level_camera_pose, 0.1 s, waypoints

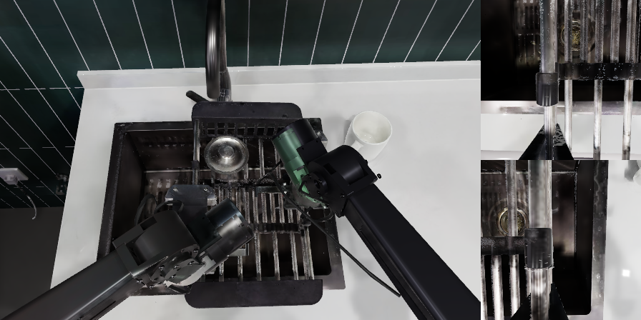R 113 689 290, 0 95 32, 100 0 1, 8. L -77 664 178, -5 94 33, 100 4 2, 8. Camera 829, 0 89 46, 100 0 0
R528672322500595532600500501008 L481666295495594533600504502008

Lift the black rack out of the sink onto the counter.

R527671323497595533600502503000 L481667295493594534600507502000
